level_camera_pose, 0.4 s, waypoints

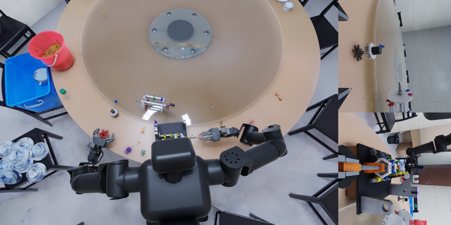R 194 1146 228, -96 26 -9, -10 0 100, 14. L -463 1193 290, 30 9 95, 95 9 -31, 103. Camera 1258, -2 94 33, 100 2 0
R548786307404526491490500600014 L384798322530509595595509469103

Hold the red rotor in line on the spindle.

R548786307404526491490500600000 L375808310517513598598500482103
